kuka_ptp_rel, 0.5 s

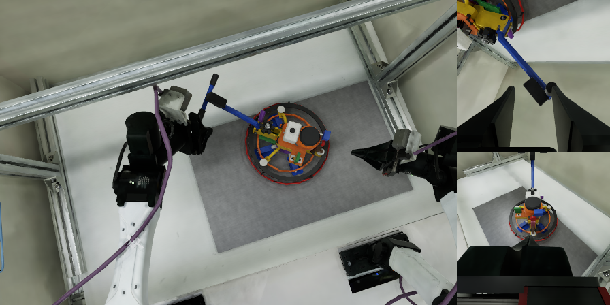R joints -28 72 46 -36 -73 -60, 284 -283 186, 58 78 -26, 80 -60 1, 0. L joints -18 105 92 -24 30 -3, 447 79 227, 52 -69 -51, 61 72 -34, 46. Camera 233 70 956, 18 -5 -98, -28 -96 0

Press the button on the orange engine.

R: PTP_REL {A1 -0.04, A2 0.03, A3 0.09, A4 -0.19, A5 0.03, A6 -0.10}
L: PTP_REL {A1 0.76, A2 -1.49, A3 0.99, A4 -2.43, A5 0.70, A6 0.43}
